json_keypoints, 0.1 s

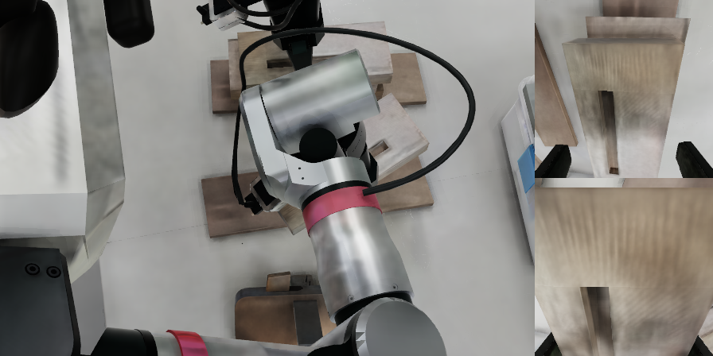R 321 43 111, 25 12 -96, -37 93 2, 81. L 306 219 128, 12 -15 -98, 10 98 -14, 84. Camera 161 -311 988, 7 37 -93, 98 -19 0
{"right": {"points": [291.7, 28.3, 226.0, 340.2, -4.2, 109.6, 302.7, 89.8, 111.7]}, "left": {"points": [291.8, 237.3, 245.9, 310.9, 270.4, 120.8, 300.5, 167.6, 135.5]}}

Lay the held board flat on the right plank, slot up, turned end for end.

{"right": {"points": [311.7, 39.5, 205.9, 342.2, 0.0, 88.1, 331.2, 88.0, 89.1]}, "left": {"points": [290.4, 237.5, 244.9, 309.1, 271.1, 119.6, 298.6, 167.0, 134.7]}}
